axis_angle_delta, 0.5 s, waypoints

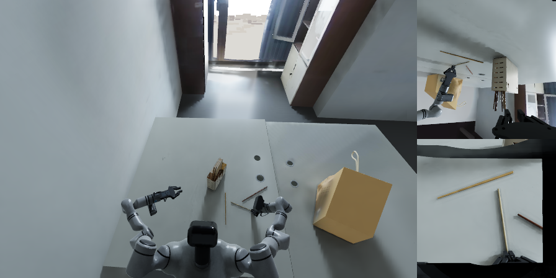R 338 -337 10, 16 37 -91, 92 -38 1, 3. L 393 182 227, 46 -84 -28, 87 50 -7, 19. Camera -64 -30 1349, 63 2 -78, 3 -100 0

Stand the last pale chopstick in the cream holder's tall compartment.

right position: -0.3 0.0 2.7; rotation: 0.19 0.90 -0.39 0.2; gripper: 0.0
left gripper: 2.0
